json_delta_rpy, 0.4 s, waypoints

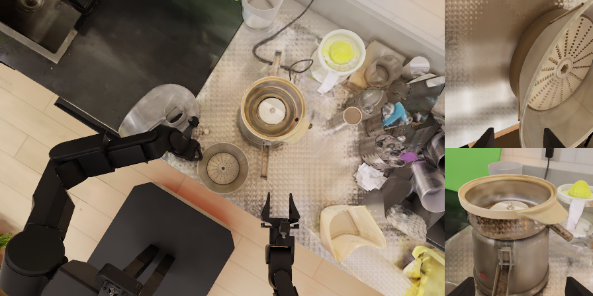R 432 -237 271, 87 48 -13, 48 -87 0, 59. L 412 49 76, -3 -59 -81, 15 -80 58, 32. Camera 386 -72 1392, 7 4 -100, 52 -86 0

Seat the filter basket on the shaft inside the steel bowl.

{"right": {"rotation": {"roll": 0.0, "pitch": -0.1, "yaw": 0.1}, "grip": 0.60}, "left": {"position": {"x": -4.0, "y": -20.1, "z": -24.6}, "rotation": {"roll": 0.6, "pitch": 0.6, "yaw": -0.6}, "grip": 0.33}}
